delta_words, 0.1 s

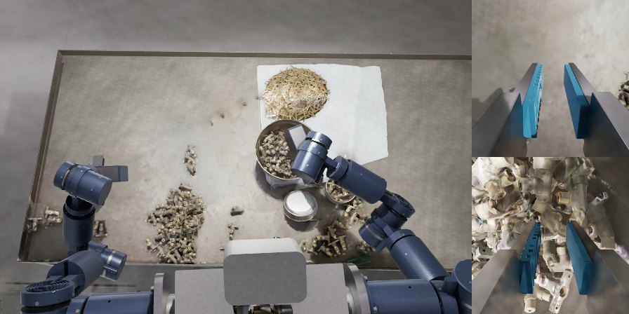R 171 1245 424, -7 99 15, 37 17 -91, 20. L -390 1171 360, 0 95 30, 100 -2 5, 16. Camera 1329, -1 94 33, 100 1 0

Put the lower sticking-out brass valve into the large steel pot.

R open 4 L tipaway 0 close 1
